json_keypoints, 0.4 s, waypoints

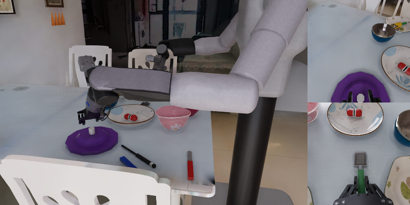R 459 -181 39, 14 66 -74, 98 -21 0, 16. L 574 252 85, 45 -58 -68, -79 -61 -1, 39. Camera 218 936 431, 18 -92 -36, -98 -19 0
{"right": {"points": [442.4, -260.0, 127.6, 441.9, -177.6, 38.5, 476.9, -185.1, 38.6]}, "left": {"points": [519.7, 321.3, 167.1, 550.5, 234.0, 85.2, 597.0, 269.8, 85.6]}}

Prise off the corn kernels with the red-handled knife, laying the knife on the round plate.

{"right": {"points": [442.3, -260.0, 127.5, 449.5, -179.2, 38.5, 469.1, -183.4, 38.6]}, "left": {"points": [403.5, 370.7, 161.4, 420.0, 278.2, 81.1, 471.9, 306.6, 80.8]}}
